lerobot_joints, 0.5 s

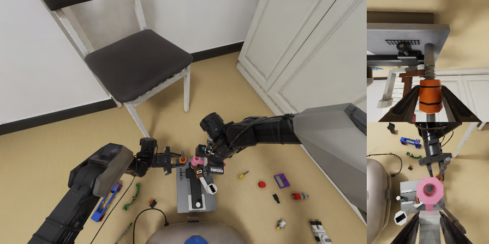R joints 35 134 -102 28 -5 -55, 366 -50 292, -3 21 -98, 100 -8 -5, 30. L joints -15 164 -101 -36 -55 -126, 406 44 165, 10 -92 -38, 99 11 1, 34. Camera 230 40 823, 51 0 -86, -1 -100 0
{"right_j1.pos": 35.2, "right_j2.pos": 134.3, "right_j3.pos": -102.0, "right_j4.pos": 27.7, "right_j5.pos": -5.1, "right_j6.pos": -54.9, "right_grip.pos": 31, "left_j1.pos": -15.3, "left_j2.pos": 164.3, "left_j3.pos": -101.0, "left_j4.pos": -35.9, "left_j5.pos": -54.6, "left_j6.pos": -126.5, "left_grip.pos": 35}

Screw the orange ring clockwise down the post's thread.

{"right_j1.pos": 35.2, "right_j2.pos": 134.3, "right_j3.pos": -102.0, "right_j4.pos": 27.7, "right_j5.pos": -5.1, "right_j6.pos": -54.9, "right_grip.pos": 14, "left_j1.pos": -14.4, "left_j2.pos": 172.8, "left_j3.pos": -137.2, "left_j4.pos": 12.4, "left_j5.pos": -60.7, "left_j6.pos": -103.9, "left_grip.pos": 22}
